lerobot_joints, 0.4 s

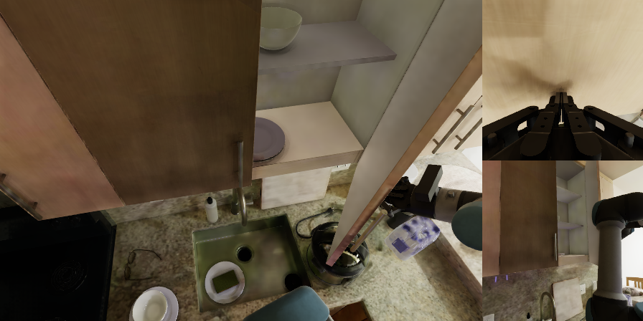R joints -256 -74 73 -63 -38 -129, 449 -439 858, 71 45 -54, 60 -79 12, 1. Camera 147 5 1455, 63 -16 -76, -24 -97 0
{"j1.pos": -256.0, "j2.pos": -74.0, "j3.pos": 73.0, "j4.pos": -63.1, "j5.pos": -37.5, "j6.pos": -129.5, "grip.pos": 1}

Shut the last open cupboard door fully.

{"j1.pos": -253.7, "j2.pos": -76.4, "j3.pos": 76.6, "j4.pos": -67.7, "j5.pos": -36.4, "j6.pos": -125.3, "grip.pos": 0}
